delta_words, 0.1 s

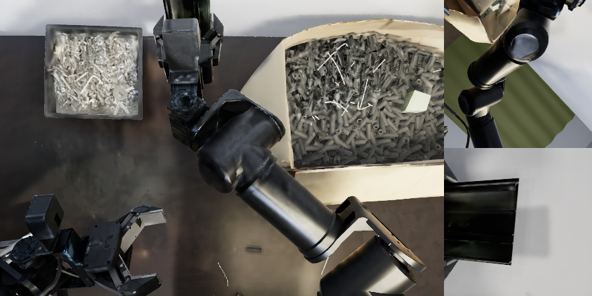R -14 694 270, 0 44 90, 100 -6 3, 76. L -37 605 -104, 97 -18 17, 0 -70 -71, 106. Camera 863, 6 100 6, 100 -6 0

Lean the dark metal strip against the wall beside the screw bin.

R right 2 up 1 away 2 tipaway 0 close 41 L right 0 tipaway 0
